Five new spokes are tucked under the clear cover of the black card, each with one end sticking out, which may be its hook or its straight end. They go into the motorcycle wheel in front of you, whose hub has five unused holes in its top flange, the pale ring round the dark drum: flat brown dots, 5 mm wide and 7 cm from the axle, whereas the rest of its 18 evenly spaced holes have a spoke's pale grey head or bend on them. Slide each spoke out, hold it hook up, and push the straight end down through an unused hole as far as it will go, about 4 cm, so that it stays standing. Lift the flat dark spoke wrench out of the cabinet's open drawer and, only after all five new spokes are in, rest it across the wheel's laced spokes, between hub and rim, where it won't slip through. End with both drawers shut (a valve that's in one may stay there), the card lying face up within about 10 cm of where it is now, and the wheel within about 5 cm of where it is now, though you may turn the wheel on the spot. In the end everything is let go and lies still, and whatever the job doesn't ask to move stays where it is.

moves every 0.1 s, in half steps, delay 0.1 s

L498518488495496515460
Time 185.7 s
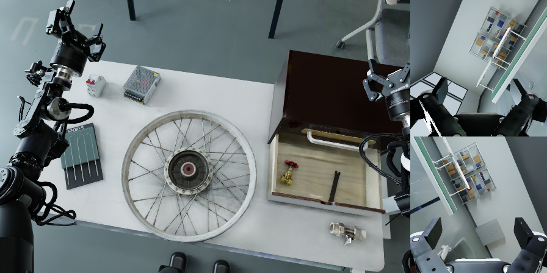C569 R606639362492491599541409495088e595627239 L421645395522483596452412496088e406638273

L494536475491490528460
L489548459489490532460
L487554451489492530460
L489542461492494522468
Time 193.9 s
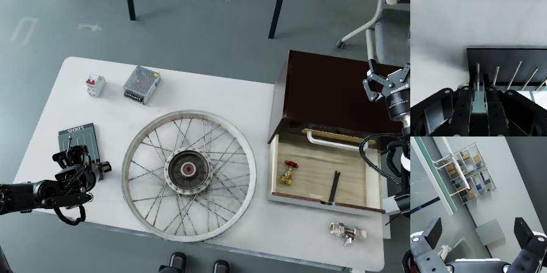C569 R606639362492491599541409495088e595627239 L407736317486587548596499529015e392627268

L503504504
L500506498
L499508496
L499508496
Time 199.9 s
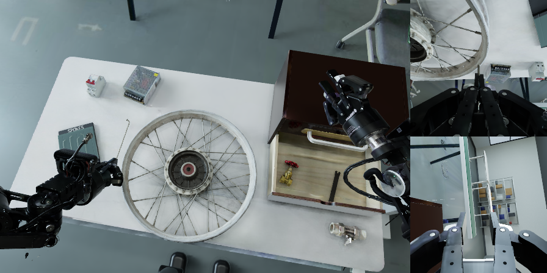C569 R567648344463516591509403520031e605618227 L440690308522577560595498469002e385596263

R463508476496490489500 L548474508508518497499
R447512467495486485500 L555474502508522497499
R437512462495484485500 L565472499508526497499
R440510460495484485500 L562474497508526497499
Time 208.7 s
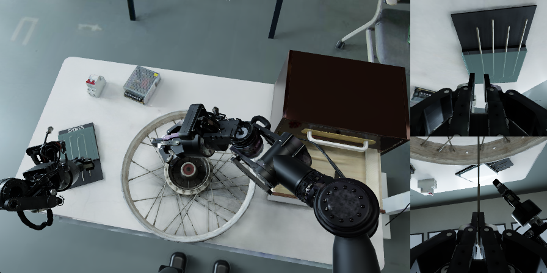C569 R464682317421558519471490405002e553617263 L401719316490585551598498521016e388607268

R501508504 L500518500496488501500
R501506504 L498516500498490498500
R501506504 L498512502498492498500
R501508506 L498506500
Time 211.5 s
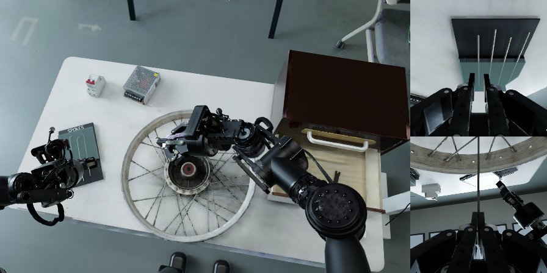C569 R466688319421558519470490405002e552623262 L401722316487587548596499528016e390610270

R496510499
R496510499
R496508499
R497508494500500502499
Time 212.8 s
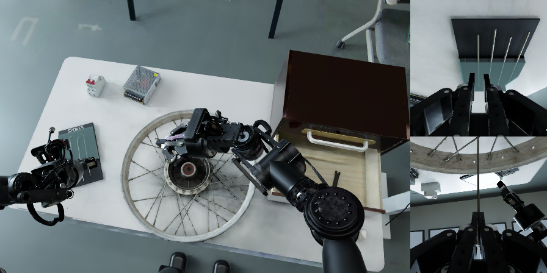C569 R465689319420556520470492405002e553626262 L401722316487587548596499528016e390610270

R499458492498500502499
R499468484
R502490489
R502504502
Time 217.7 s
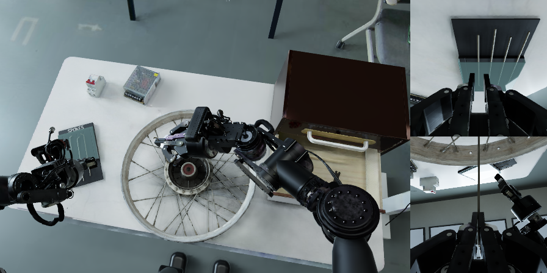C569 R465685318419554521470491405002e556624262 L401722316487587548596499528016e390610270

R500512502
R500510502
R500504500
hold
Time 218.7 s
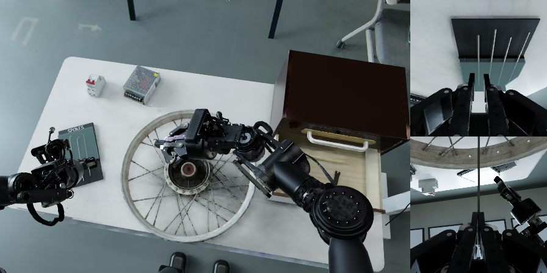C569 R464687318418554520470491405002e554626262 L401722316487587548596499528016e390610270

R503508504
R500508502
R500508502
R498508502
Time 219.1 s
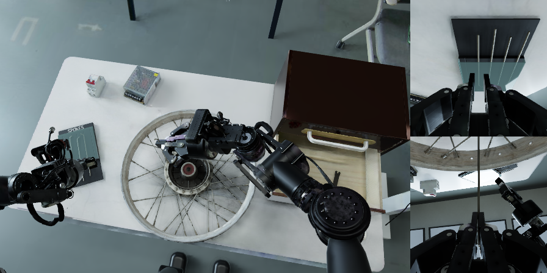C569 R465688318419554520470491405002e554627261 L401722316487587548596499528016e390610270

R498508502
R498508500
R498508500
R498508502
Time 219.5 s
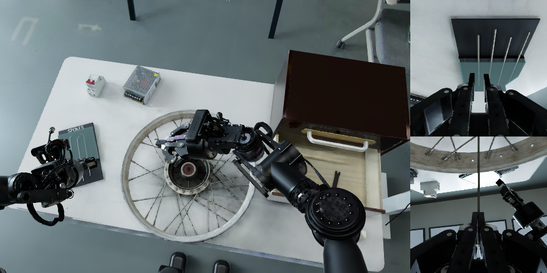C569 R465690319418554520470491405002e552628261 L401722316487587548596499528016e390610270

R500510498502500502499
R500500500500500500499
R500500500500500500499
R500500502
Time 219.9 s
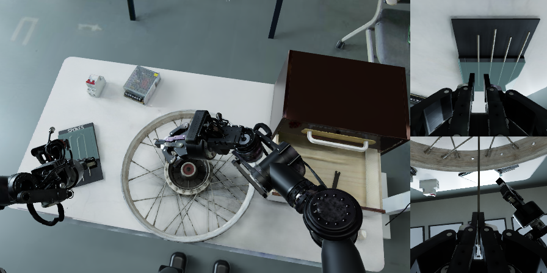C569 R464690319418553521470491405002e552628261 L401722316487587548596499528016e390610270

hold
hold
hold
R500482502
R500464502
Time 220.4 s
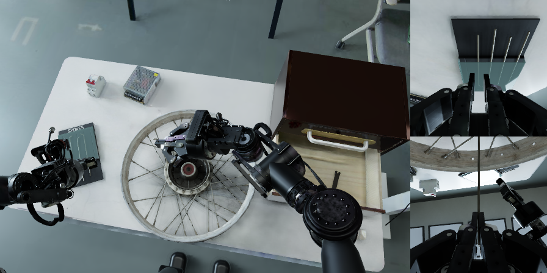C569 R464689319418553521471491405002e553627261 L401722316487587548596499528016e390610270

R503456495501502506499
R508464490501502508499
R511488494
R509504505
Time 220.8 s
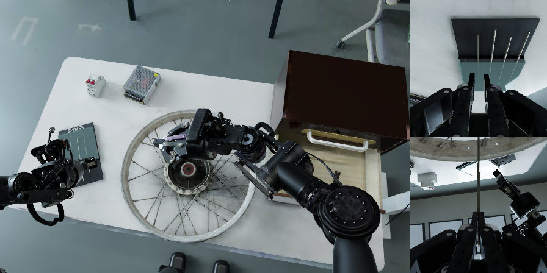C569 R464683317416551521470491405002e557625262 L401722316487587548596499528016e390610270

R505512505
R500510502
R500510500
R500512502
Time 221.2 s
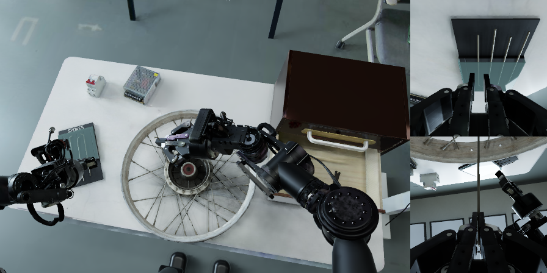C569 R465685319416550522470491405002e556626261 L401722316487587548596499528016e390610270

R500510500
R500504500
hold
hold
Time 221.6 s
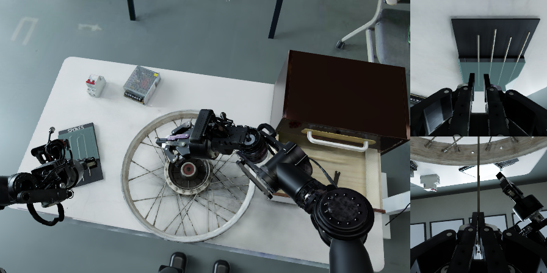C569 R465686319416550522470491405002e556627261 L401722316487587548596499528016e390610270

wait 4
R497502496
R497502494
R497504496
R502506500
R503508504
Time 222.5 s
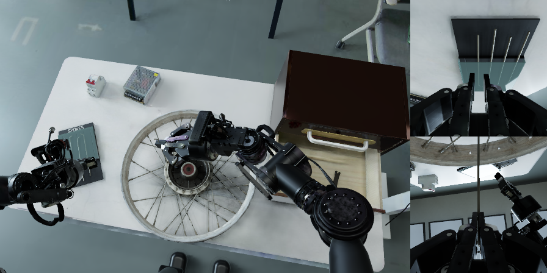C569 R465687318416550521470491405002e555628261 L401722316487587548596499528016e390610270

R501508504
R498508502
R498508502
R498506502
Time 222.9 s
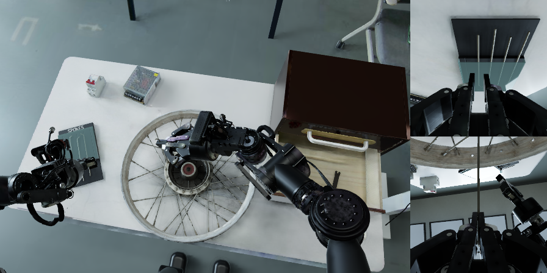C569 R465689319416550522470491405002e554629261 L401722316487587548596499528016e390610270

R498506502
R498508502
R498508502
R500508498502500502499
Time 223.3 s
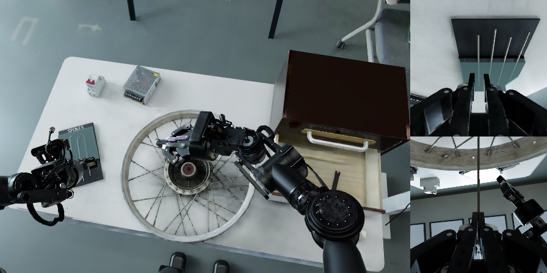C569 R465690319416550522470491405002e553630261 L401722316487587548596499528016e390610270

R503508491505500503499
R505510491505502503499
R507510493505502503499
R507512493507500503499
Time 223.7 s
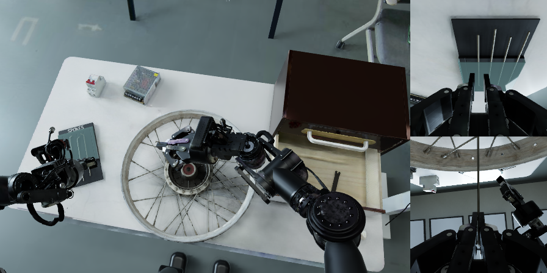C569 R465692318415547524470494405002e555631260 L401722316487587548596499528016e390610270

R507514493507500503499
R505510495
R506508497504502501499
R505510495507500503499
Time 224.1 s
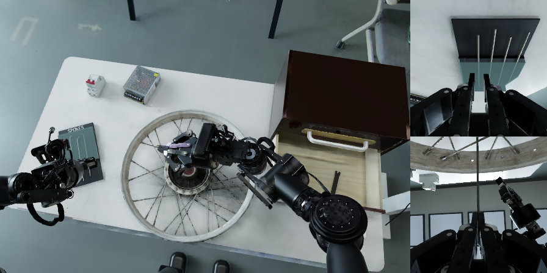C569 R465693316414545525470497405002e556633259 L401722316487587548596499528016e390610270

R505510495506500501499
R506512497504502501499
R506512497505502503499
R506512497
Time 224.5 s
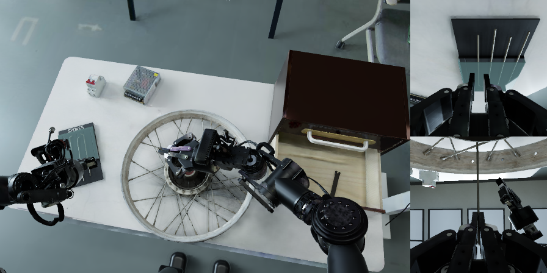C569 R466695315414542527470501404002e557635258 L401722316487587548596499528016e390610270

R504512499
R504514501
R502510500
R500508498
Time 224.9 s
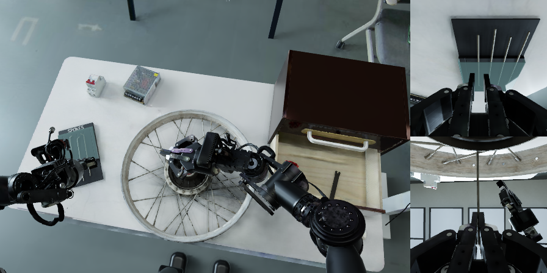C569 R466698315414542528470501405002e557637257 L401722316487587548596499528016e390610270

R500508500
R500508500
R500508500
R500508500
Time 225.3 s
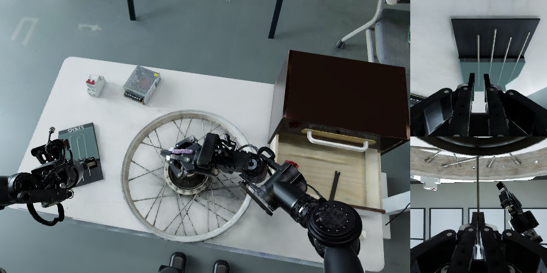C569 R467699315414542528470501405002e556638257 L401722316487587548596499528016e390610270

R500506500
R500506500
R500506498
R500508498
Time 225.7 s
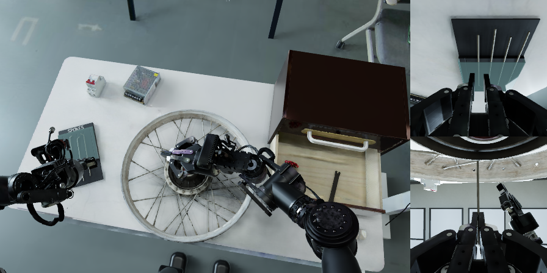C569 R467700315414542528470501405002e555639257 L401722316487587548596499528016e390610270

R500508500
R500508500
R500500500
hold
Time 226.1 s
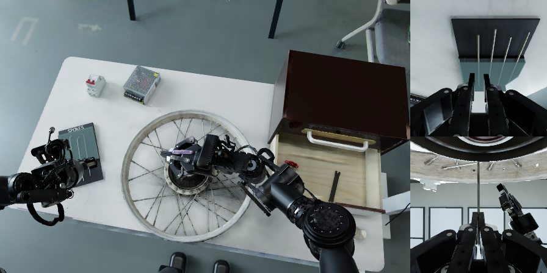C569 R466701315413542528470501405002e554639256 L401722316487587548596499528016e390610270

R502498502
hold
hold
hold
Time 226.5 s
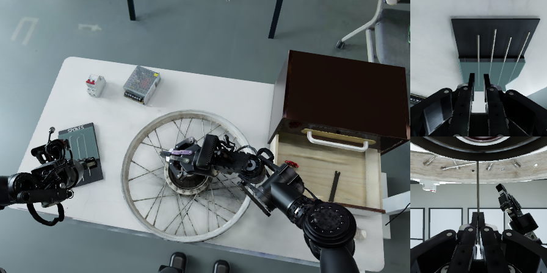C569 R466701315414542527470501405002e554639257 L401722316487587548596499528016e390610270

hold
R502500502502500502521
R500500502502500502521
R500502500500500500516
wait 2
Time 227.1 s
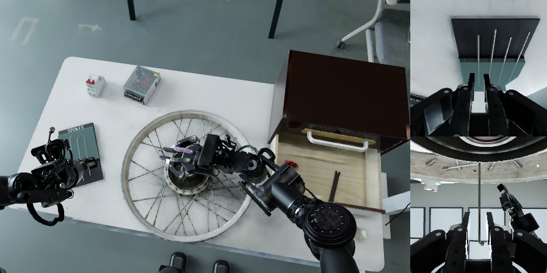C569 R467701316414542528470501405021e555639256 L401722316487587548596499528016e390611270

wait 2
R513492494 L500526500
R530484489 L500552502
R557478490 L502560498
R569474488 L504552497
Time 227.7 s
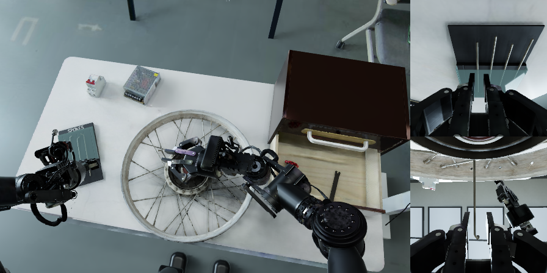C569 R471698312413541527471501404021e561637256 L400730317487586548596499529016e392616271

R552482495 L504532497
R544486498490512502509 L504518499
R544484494478520504509 L502514502
R561478491475524506506 L502512502
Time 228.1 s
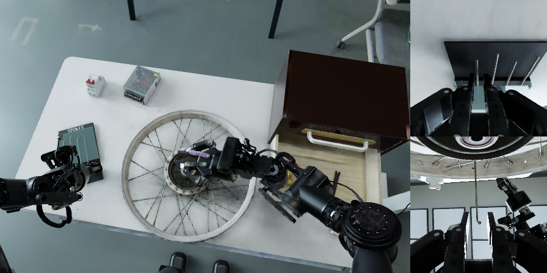C569 R480694310414542529464493407028e572632255 L400734316487587548596499529016e394621272

R569472490477524506500 L502508500
R554480495484516503500 L502504502
R527490501494506501500 L502502502500500500489
R509496505 L502500502500500500489
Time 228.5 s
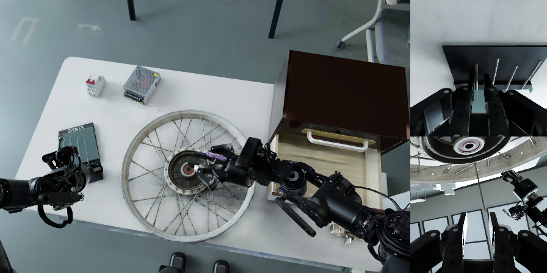C569 R489691309416544533455481413029e581629251 L400736316487587548596499529011e394622272

R505498503 L502500500500500500495
R505500503
R503500504
hold
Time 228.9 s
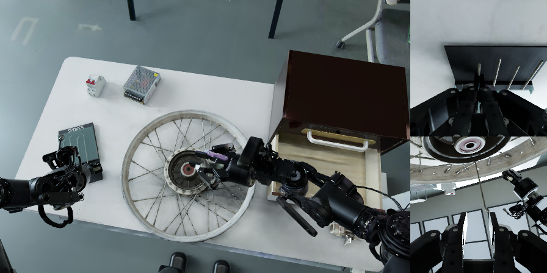C569 R489691309416544533455481413029e583628250 L400736316486587548596499529003e394622272

R528486497490510504500 L505500491
R555472492481520505500 L507498483
R552478497485518505500 L505500485
R552474497487516504500 L508500464
R560468494481520507500 L514500441498500500500e483504485
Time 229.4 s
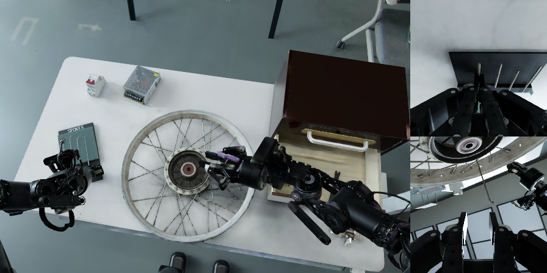C569 R498686307418544537447468421029e590624246 L402735313487586549596499529003e393622271

R552476497485516505500 L513502445e481504485
R553474499485516505500 L511500449
R560466495481520507500 L516500440
R551472499487518504500 L513504445
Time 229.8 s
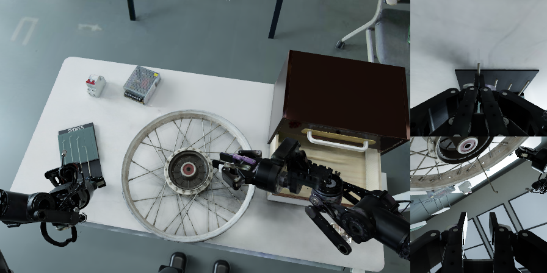C569 R508680305421545541440455433029e597619240 L405735301486586548596499529003e391623269

R552474497487518504500 L515504445
R558466494481520507500 L519500438
R551472499487516504500 L517504444e477520474
R547474500487518506500 L506504462496498499496
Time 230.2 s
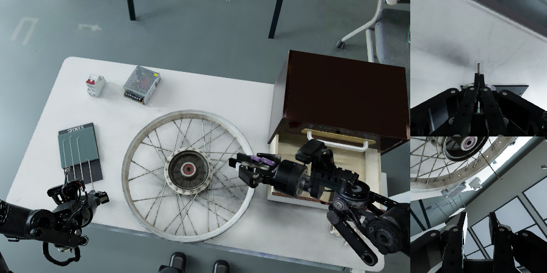C569 R518675304424547545435446446029e602614233 L409735291487587548596499528003e390626267

R546472498481522509500 L502500475
R536482500487516506500 L503500485
R531482501487516506500 L498486490
R534480498479522510500 L499472492
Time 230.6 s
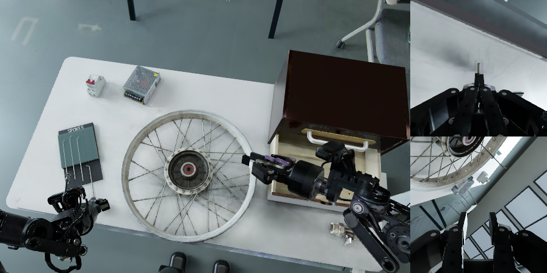C569 R524671304426547548434436461029e606611227 L410735287487588546596499528002e387627264

R534480498479524510500 L500478498
R528484499483522509500 L498492502
R520490498487516508500 L499496504
R516492499487516508500 L499498504
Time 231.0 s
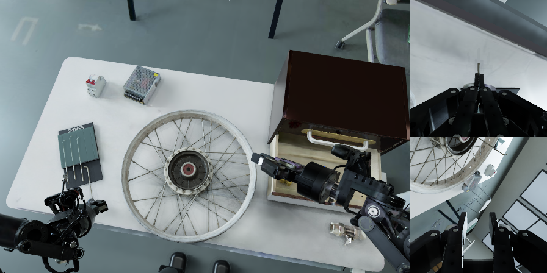C569 R529668303430548552435427480029e607608223 L409732286487588546596499528002e386626263

R516492499485518509500 L501498504
R516492499487518508500 L501498504
R516492501483520509500 Le492502491
R516492499480524512500 Le492502489
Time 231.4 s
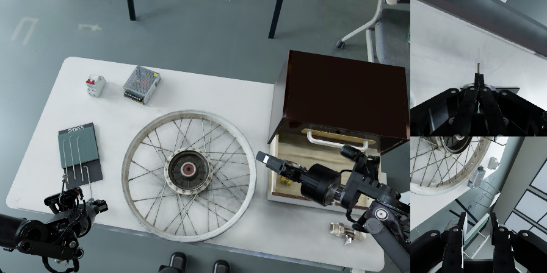C569 R532667303434550556439421498029e608607221 L410732287487587547596499528002e386626263

R510494500489514508500 L498500498
R504498501 L498500498
hold
hold
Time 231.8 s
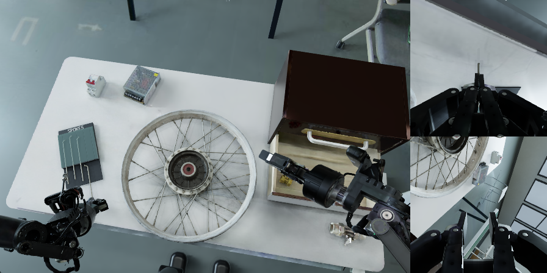C569 R533666303435550557442419505029e609606220 L410732287487587547596499528002e385625262

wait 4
L503472506504512499499
L506442513508524501499
L503440516509520503499
L508442521507518503499
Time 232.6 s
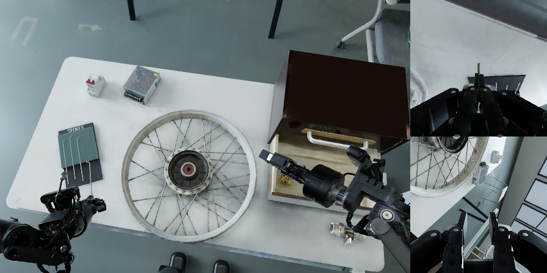C569 R533666303435550557442419505029e609606220 L411724288493585551599499517002e382619261

L515438528506520501499
L518432533508520501499e477448474
L510452525506514501499e482466477
L517456525506512501499
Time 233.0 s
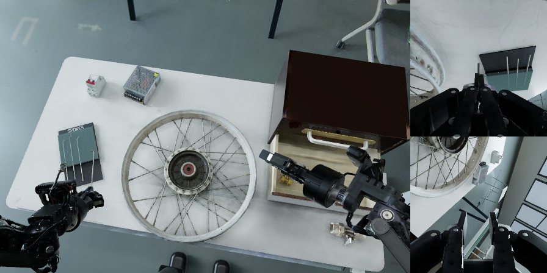C569 R533666303435550557442419505029e609606220 L415713293499584555600499503002e379610258

L528450532508518499499
L538442540510522498499
L521460529506514501499
L530462529506514499499
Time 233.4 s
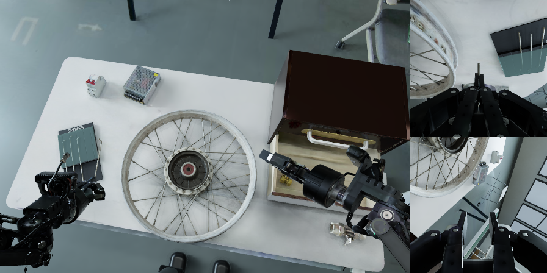C569 R533666303435550557442419505029e609606220 L420704298507581558600499490002e378605255

L542458531508520499499
L551450538510522498499
L535466526506514499499
L541468523506514497499
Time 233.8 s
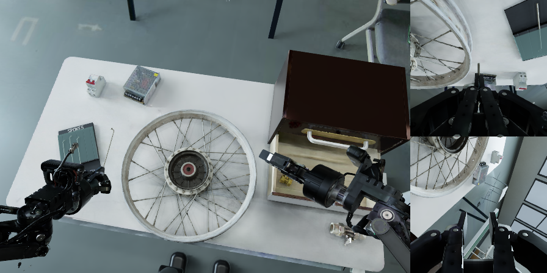C569 R533666303435550557442419505029e609606220 L428696303515579560597499477002e378601255

L552466521506520497499
L563458525510522496499
L544470519506516497499
L549474512506518497499
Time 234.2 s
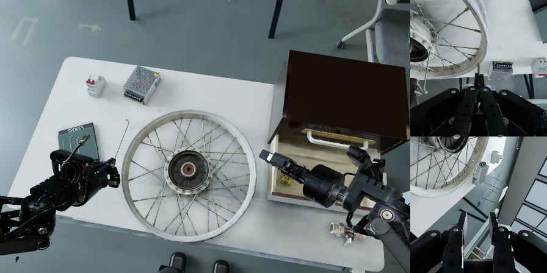C569 R533666303435550557442419505029e609606220 L438690307524576560594498465002e379600257

L559472510508522497499e516488520
L564470507508524497499e518486523
L565472503508526497499
L571472500509528494499
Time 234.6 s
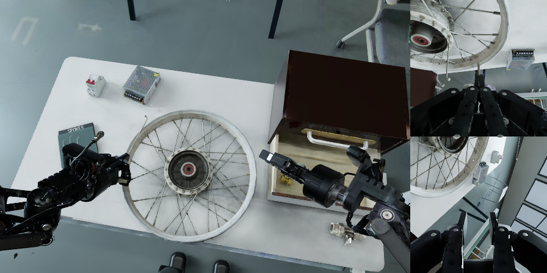C569 R533666303435550557442419505029e609606220 L449685308535573559587498450002e382598259

L557480498507522495499
L556482494507524495499
L565480491507530495499
L548484496506522497499
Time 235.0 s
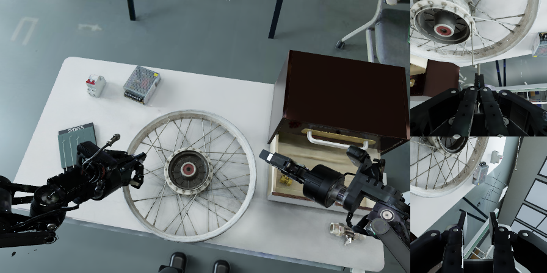C569 R533666303435550557442419505029e608606220 L462681306549568554576498435002e384598262

R472490501498504502500 L542486497505522495499
R443480502495506505500 L552486495507526493499
R440478496 L544488496505520495499
R440480503499500504500 L546490496505522495499
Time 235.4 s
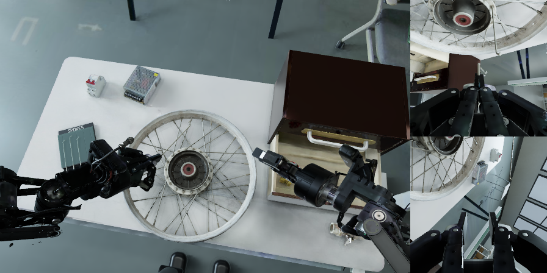C569 R526664303436550558443418509029e607607223 L471679304559564548565497424002e386598264

R432482508497502505500 L554488495507530493499
R440484503 L542490497505522495499
R443496510497500505500 L542490499503522495499
R441506523495504507500 L552488495505528493499
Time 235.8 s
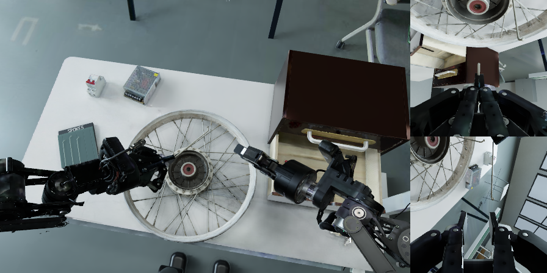C569 R516662306437550559446417513029e604609231 L480677303570561538550497414002e388598267

R448504517497500505500 L538490499505520493499
R460510517 L516496501502508498499
R469514522 L504500501
R471516519
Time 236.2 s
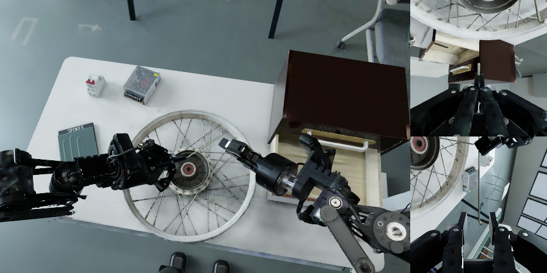C569 R508664310436550558448416515029e599612238 L484676302574558533542497409002e390599269

R476516514
R482514511
R487508508
R489506506
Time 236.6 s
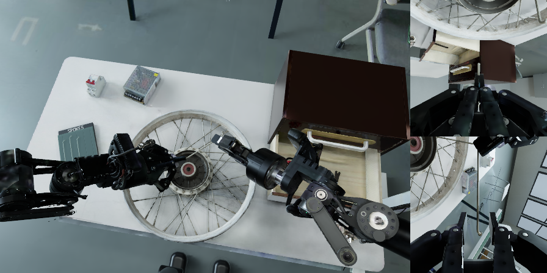C569 R505666313436550558448416515029e596614242 L485676302574558533542497409002e390599269

R487506506
R487508508
R487508508
R489508506
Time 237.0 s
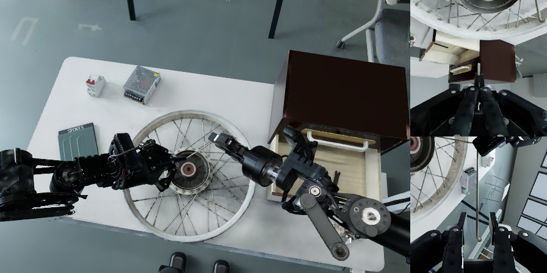C569 R503668315436550558448416515029e594615244 L485676302574558533542498409002e390599269

R492504501500500502471
R496500499500500500471
R498500498500500500482
R496498499
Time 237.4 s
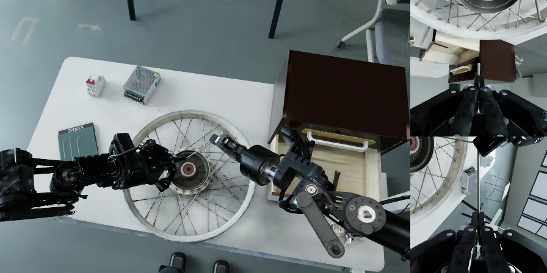C569 R503668315436550559448416515002e594616244 L485676302574558533542498409002e390599269

R496498499
R496498499
R496500499
R496500499
R498498498
R498498498
R497500496
R497500496
R498498498
R498498498
R498498498
R497500496
R497500496
hold
L500500500500500500515
L500500500500500500515
L500500500500500500512
hold
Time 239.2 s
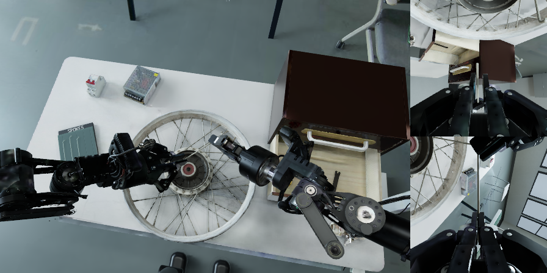C569 R502668315436550558448416515002e594616244 L485676302574558533542498409016e390599269

hold
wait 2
L487490494
L474480488
R497494509509490492499 L454468482
